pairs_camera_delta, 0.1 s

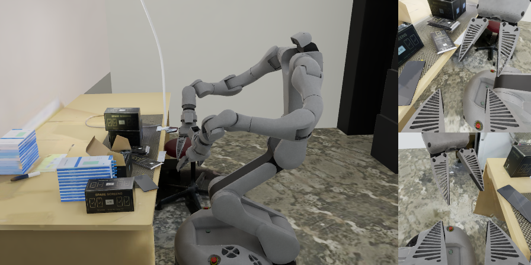R -48 122 1839, 1 94 -34, -100 1 -1, 95. L -47 154 1754, -30 52 80, 88 -16 44, 95. Base. Camera 823, 0 -94 -34

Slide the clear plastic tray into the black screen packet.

R: position x=+0 y=+0 z=+0 rotation rx=+0.0 ry=+0.0 rz=+0.1 grip=+1 | L: position x=+0 y=+0 z=+0 grip=+1 | base forward=+10 left=+0 turn_left=+0.0
